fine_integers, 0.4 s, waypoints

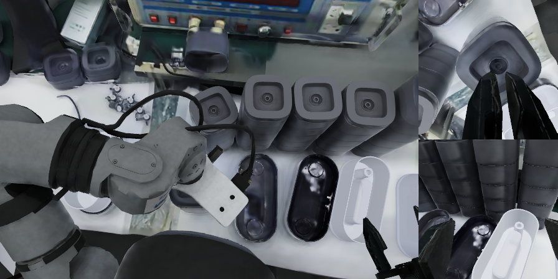R 166 -273 178, 88 39 -28, 39 -92 -6, 80. L 168 48 194, -5 -7 -100, -85 52 1, 9. Camera 105 10 708, 25 4 -97, 18 -98 0
16594,-27331,17787,-22694,-4019,-16871,7980,16770,4755,19389,14959,-26731,509,882

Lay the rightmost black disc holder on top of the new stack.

16596,-27334,17795,-22695,-4021,-16876,7980,21023,9713,21922,13497,-27638,450,1935
